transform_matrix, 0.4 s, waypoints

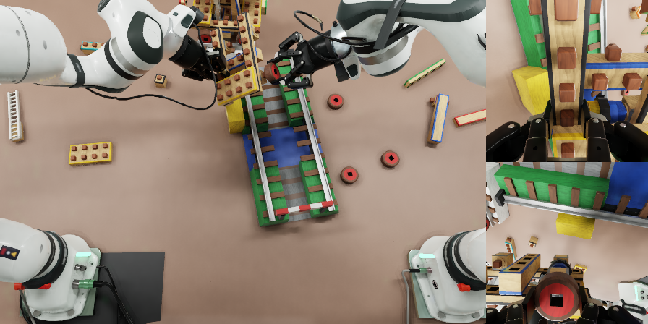R 449 -52 253, -1 80 -60, -95 -19 -23, 52. L 473 87 197, -1 -62 -79, 0 -79 62, 32. Camera -93 19 1035, 35 1 -94, 0 -100 -1
right matrix: 0.298 -0.955 -0.008 0.449 -0.574 -0.186 0.798 -0.052 -0.763 -0.233 -0.603 0.253; gripper: 0.052
left matrix: 1.000 -0.002 -0.006 0.473 -0.005 -0.787 -0.617 0.087 -0.003 0.617 -0.787 0.197; gripper: 0.032

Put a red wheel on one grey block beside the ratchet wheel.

right matrix: 0.296 -0.955 -0.009 0.451 -0.572 -0.185 0.799 -0.049 -0.765 -0.232 -0.601 0.251; gripper: 0.012
left matrix: 1.000 -0.001 -0.005 0.473 -0.004 -0.787 -0.616 0.087 -0.003 0.616 -0.787 0.197; gripper: 0.000
